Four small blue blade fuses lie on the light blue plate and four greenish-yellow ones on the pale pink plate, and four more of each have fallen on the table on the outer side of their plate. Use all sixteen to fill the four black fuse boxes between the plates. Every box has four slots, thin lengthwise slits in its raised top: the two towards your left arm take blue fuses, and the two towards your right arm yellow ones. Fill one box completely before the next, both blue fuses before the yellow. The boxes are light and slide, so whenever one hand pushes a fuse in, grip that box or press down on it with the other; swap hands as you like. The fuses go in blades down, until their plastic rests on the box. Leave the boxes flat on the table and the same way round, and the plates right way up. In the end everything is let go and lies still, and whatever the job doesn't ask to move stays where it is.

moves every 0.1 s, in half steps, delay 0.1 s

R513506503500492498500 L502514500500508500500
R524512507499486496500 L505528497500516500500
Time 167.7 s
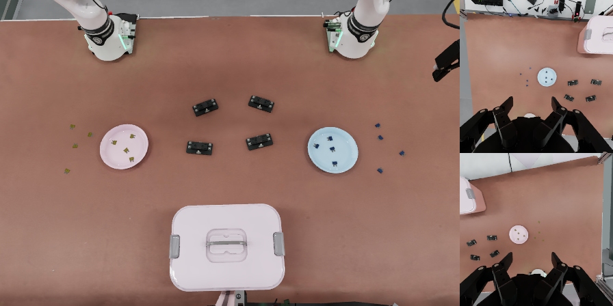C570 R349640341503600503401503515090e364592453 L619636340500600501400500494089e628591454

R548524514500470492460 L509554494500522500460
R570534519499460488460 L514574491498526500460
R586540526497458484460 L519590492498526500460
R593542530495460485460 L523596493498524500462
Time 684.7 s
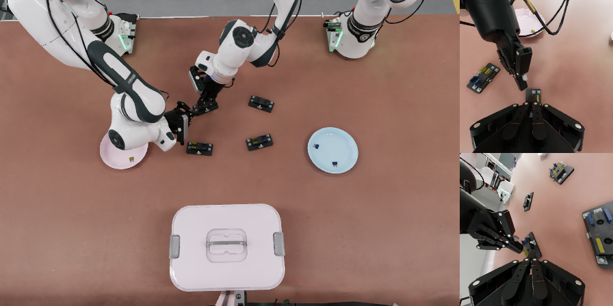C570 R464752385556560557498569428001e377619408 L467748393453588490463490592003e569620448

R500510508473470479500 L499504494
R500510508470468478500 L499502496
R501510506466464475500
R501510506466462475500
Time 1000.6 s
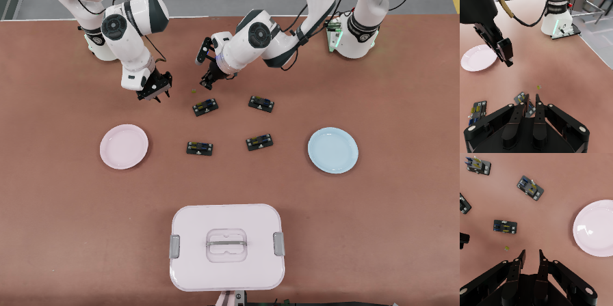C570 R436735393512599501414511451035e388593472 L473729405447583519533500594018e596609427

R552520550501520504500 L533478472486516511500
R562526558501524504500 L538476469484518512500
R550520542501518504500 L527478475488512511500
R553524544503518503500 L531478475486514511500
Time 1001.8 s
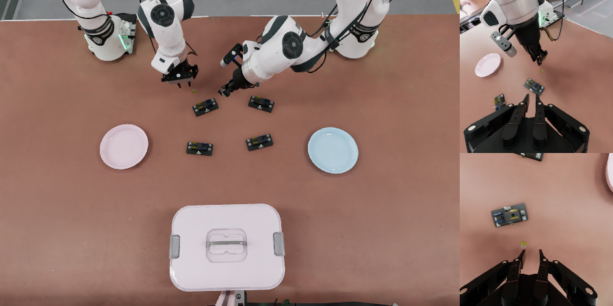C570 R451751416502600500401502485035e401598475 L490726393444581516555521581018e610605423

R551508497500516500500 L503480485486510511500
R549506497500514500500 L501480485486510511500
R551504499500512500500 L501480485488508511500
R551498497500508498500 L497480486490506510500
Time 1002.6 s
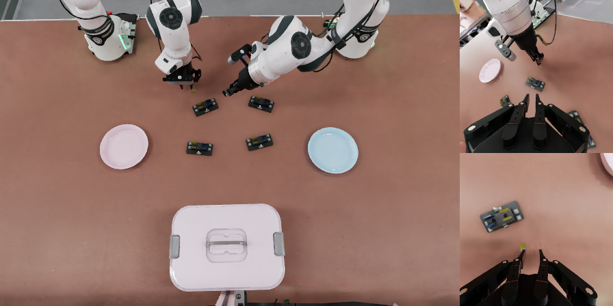C570 R452756417498600498400498499035e408603480 L494726391443581514562531572018e614605423

R550490495503502493500 L485484489494504510500
R551488497503498493500 L483484489496502509500
R551486499503498493500 L481484490496502509500
R551486499503498493500 L481484490496502509500
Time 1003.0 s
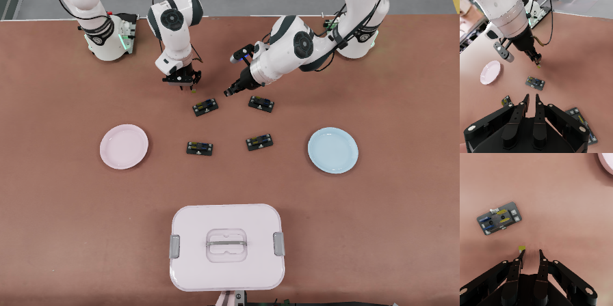C570 R452757417497600498400497501035e409604481 L495725391443581514564533569018e615605423

R551486499505498493500 L481484490496500509500
R551486499505498493500 L481484490496500509500
R551486499503498493500 L481484490498500509500
R551486497503498493500 L481484490498500509500
R551486497503498493500 L481486490498500509500
R549486497503498493500 L481484490498500509500
R549486499503498493500 L481486490498500509500
R549486499503498493500 L481486490498500509500
R500500500500500500500 L500500500500500500500
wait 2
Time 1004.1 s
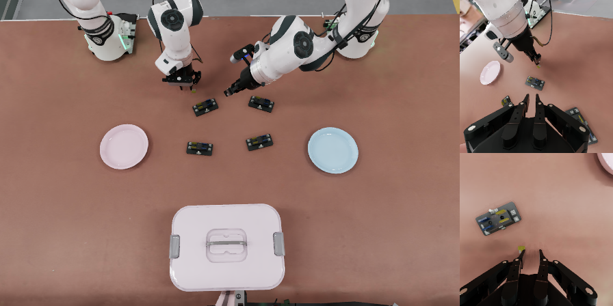C570 R449758417495600498400495502035e410604481 L496726392443581514565533569018e615605423

R520492500 L493492495
R534488498501498494500 L488488492
R536486498501498494500 L488486492
R547482498500498492500 L485482489
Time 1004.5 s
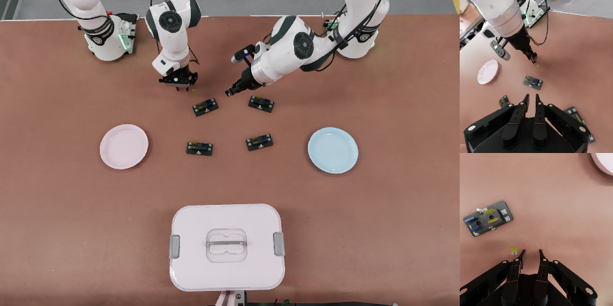C570 R447759417494600498400494502035e410604481 L496727392444581515565532569018e615605423

R557478498502496489500 L482478485497498507500
R567472497501496487500 L480474484497498507500
R571470498501496487500 L478472482496498509500
R572470500503496487500 L476470485496498509500
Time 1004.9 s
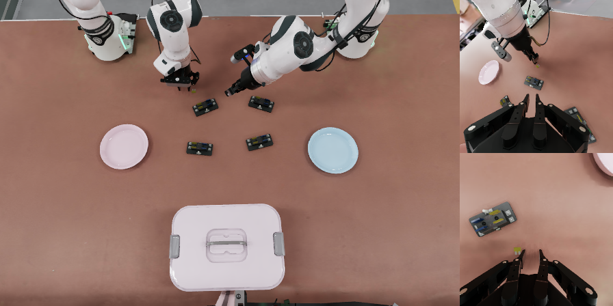C570 R450758416495600498400495502035e410604481 L495726391443581514565533569018e615605423

R568470503504496489500 L476470485496500509500
R562472504504496489500 L478472486498500509500
R553476507506496490500 L482476485498498509500
R551476507506498490500 L482478485498498509500
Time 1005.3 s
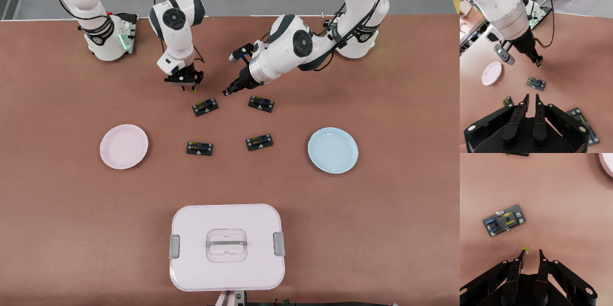C570 R455756415498600497400498501035e410604481 L494724391442581513564535568018e615605423

R551476507506498490500 L482478485498498509500
R555474506506498490500 L482476485498498511500
R555474506506496490500 L482476485498500511500
R551474507506498490500 L482478485498500509500
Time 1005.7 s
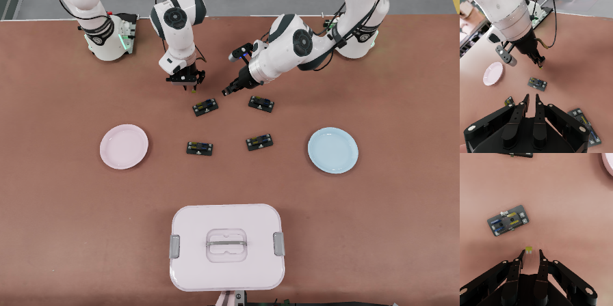C570 R457755415499600497400499500035e410604481 L493723390442580513564536568018e615605423

R544478506506498490500 L485482487498500509500
R541480507506498492500 L485484489500500508500
R539480508506498492500 L485484489500500508500
R539480508506498492500 L485484489500500508500
R538480506505498493500 L485484489500500508500
R538480506505498493500 L485484489500500508500
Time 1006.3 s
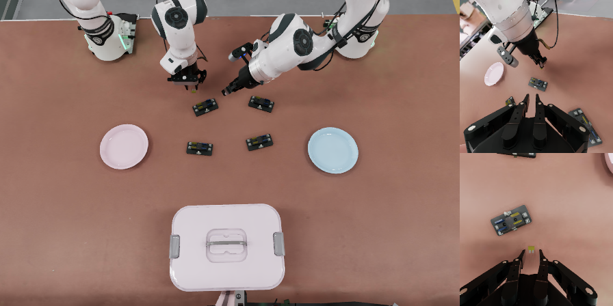C570 R458755415499600497400499500035e410604481 L493723390441580512564536568018e615604423

R538480506505498493500 L486486491500498508500
R538480506505498493500 L488492494499498506500
R538480506505498493500 L491498498
R532482507505498493500 L494502499
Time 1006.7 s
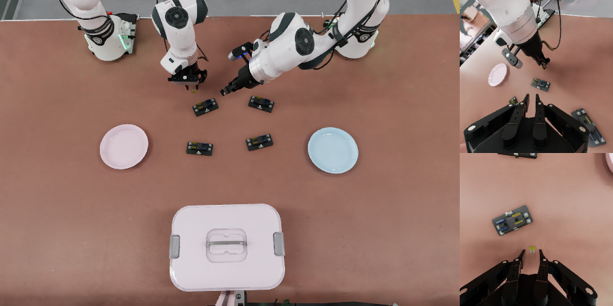C570 R460754415500600497400500500035e410604481 L492720389439579511562538568018e616604423

R522486507505498495500 L494504501
R510492508 L494504501
R504496507 L494504501
R502496508 L494504501
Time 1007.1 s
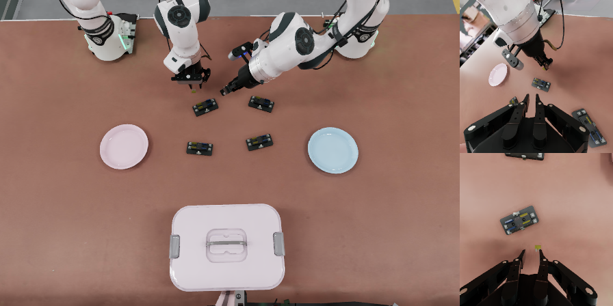C570 R462753415501600498400501500035e410604481 L492720388439579511562539568018e616604423

R501496506 L494504501
R503496505 L494504501
R503496505 L496504501
R503496505 L496502501
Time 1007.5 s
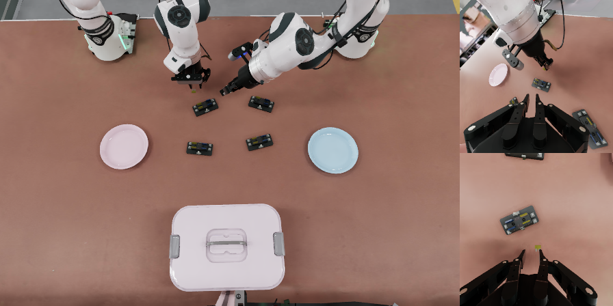C570 R462753415501600498400501500035e410604481 L491721389439578511562539568018e616605422

R501496506
R501496506
R501496506
R501496506
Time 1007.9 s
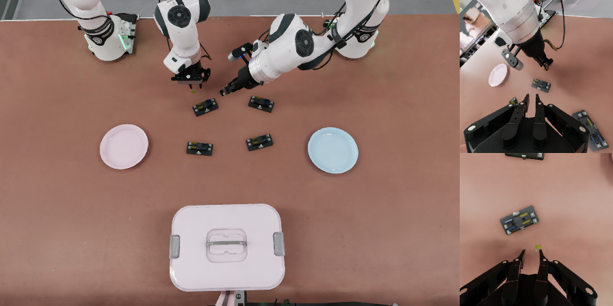C570 R462753415501600498400501500035e410604481 L491721389438578511562539568018e616605421

R501496506
R503496505
R501496506
R501498504
hold
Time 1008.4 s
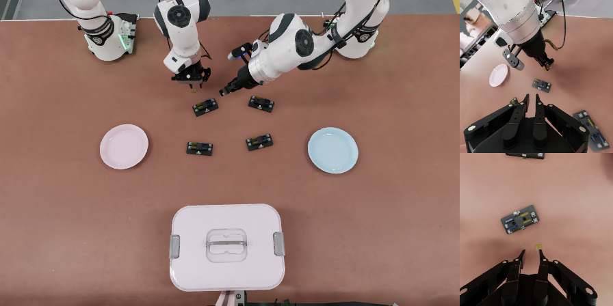C570 R463752416502600499400502500035e409604481 L491721389438578511562539568018e616605421

hold
hold
hold
hold
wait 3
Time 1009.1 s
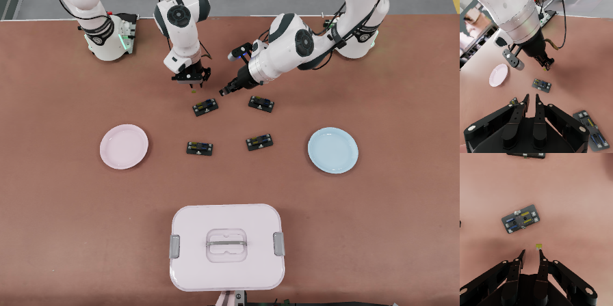C570 R463752416502600499400502499035e409604481 L491721389438578511562539568018e616605421

hold
hold
hold
hold
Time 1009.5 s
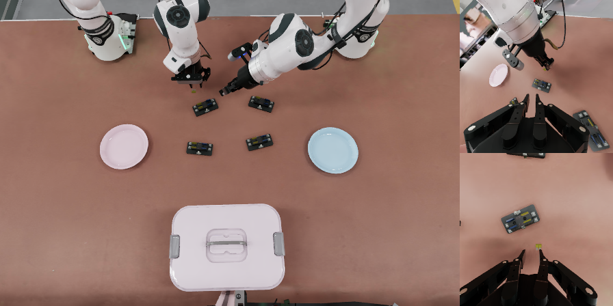C570 R462752416502600500400502499035e409604480 L491721389438578511562539568018e616605421

hold
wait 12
R492510500
R484520500498502502500
R475528499
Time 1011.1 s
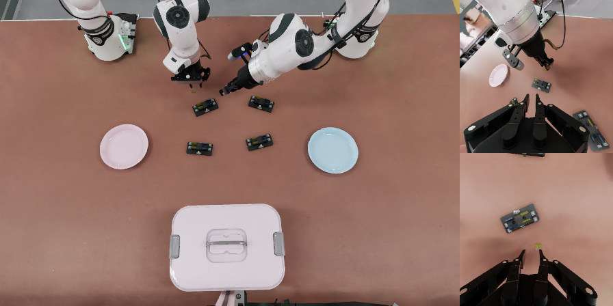C570 R462753416503600500400503500035e409604480 L491721389438578512562539568018e616605421

R479522497
R484520493
R492520492
R496522491
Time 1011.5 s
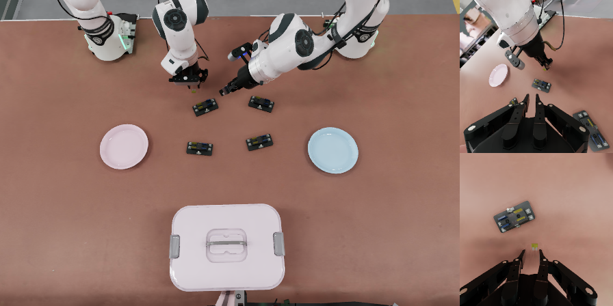C570 R460755417503600501400503501035e410604479 L491721389438578512562539568018e616605421

R496526491
R495524487495498505500
R495524485493498506500
R494522483493500506500
